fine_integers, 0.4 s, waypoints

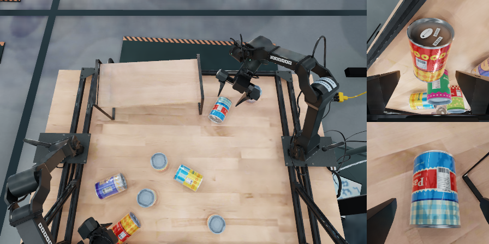R 208 -171 95, -53 41 -74, 45 88 17, 80. L -304 235 90, 34 -38 -86, 73 68 -1, 80. Camera -173 21 899, 33 -1 -95, 1 -100 1
20821,-17085,9454,-4960,-24026,-4131,7980,-30374,23464,9009,10555,24213,-3032,7980

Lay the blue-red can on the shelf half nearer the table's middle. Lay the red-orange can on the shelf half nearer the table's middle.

19896,-16186,6345,-5032,-23991,-4130,7980,-30179,23349,8042,10583,24169,-2894,7980
